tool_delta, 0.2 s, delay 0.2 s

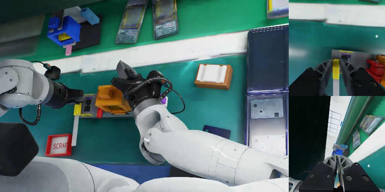R -410 681 439, -46 1 89, 24 96 11, 0. L -602 758 399, -4 98 19, 100 5 -4, 18. Camera 817, -41 82 41, 89 45 0

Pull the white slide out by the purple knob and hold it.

R506516492496501496500 L495496504501498499482
